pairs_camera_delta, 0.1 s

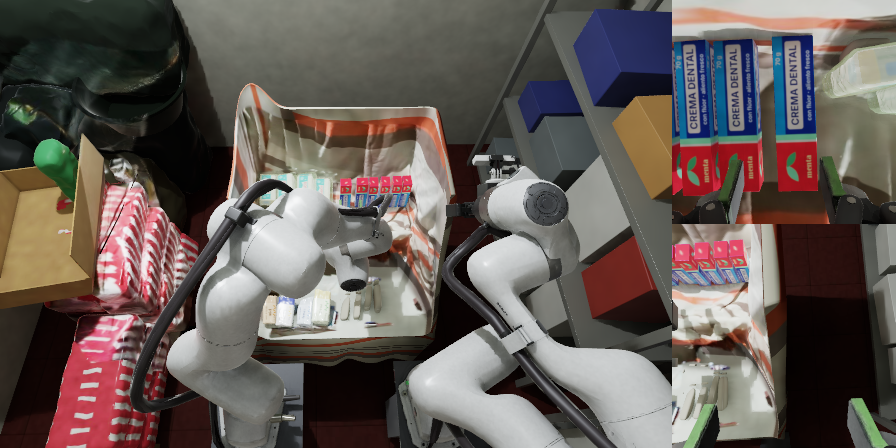R 326 -32 972, 0 0 100, 100 -2 0, 90. L 46 -65 1324, 0 -67 75, -100 -1 -1, 58. Camera 1240, 1 -48 -88

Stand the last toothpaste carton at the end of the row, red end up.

R: position x=+0 y=+0 z=+0 grip=+1 | L: position x=+22 y=+31 z=-94 rotation rx=-9.9 ry=+2.5 rz=+5.4 grip=+32
